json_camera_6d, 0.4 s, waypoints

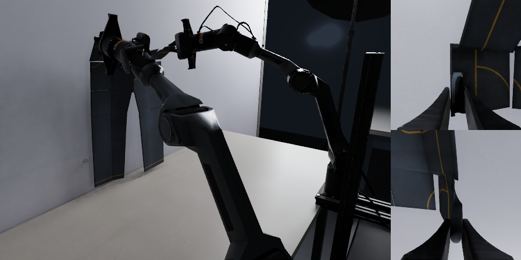R -79 -291 1020, -79 -3 61, -14 -97 -22, 12. L -269 -263 851, -53 -42 74, -17 90 39, 15. Camera 513, 0 -95 -30
{"right": {"position": [-0.079, -0.291, 1.020], "rotation": [-0.597, 0.255, -0.761, -0.136, -0.967, -0.216], "gripper": 0.012}, "left": {"position": [-0.269, -0.263, 0.851], "rotation": [0.831, -0.079, 0.551, -0.174, 0.903, 0.392], "gripper": 0.015}}

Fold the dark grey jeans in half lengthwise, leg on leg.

{"right": {"position": [-0.076, -0.298, 1.016], "rotation": [-0.595, 0.249, -0.764, -0.118, -0.968, -0.223], "gripper": 0.006}, "left": {"position": [-0.267, -0.268, 0.849], "rotation": [0.833, -0.085, 0.546, -0.175, 0.897, 0.406], "gripper": 0.009}}
